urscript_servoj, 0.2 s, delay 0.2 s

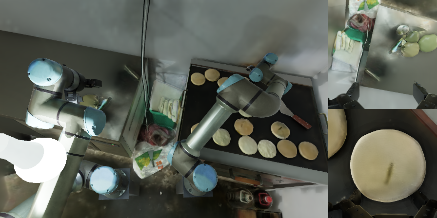R joints 45 -39 65 -116 -90 -254, 643 -689 6, 0 0 -100, 49 -87 0, 88. L joints 72 -126 112 -103 -82 -16, 375 294 434, 47 1 -88, -2 100 0, 88. Camera -84 -20 1094, 46 -3 -89, -2 -100 2
servoj([0.7777, -0.6774, 1.1377, -2.0303, -1.5725, -4.4274]) # right
rq_move(0) # right
servoj([1.2650, -2.2023, 1.9477, -1.7936, -1.4260, -0.2760]) # left
rq_move(0) # left

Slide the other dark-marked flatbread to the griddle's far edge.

servoj([0.7854, -0.6688, 1.1237, -2.0247, -1.5724, -4.4203]) # right
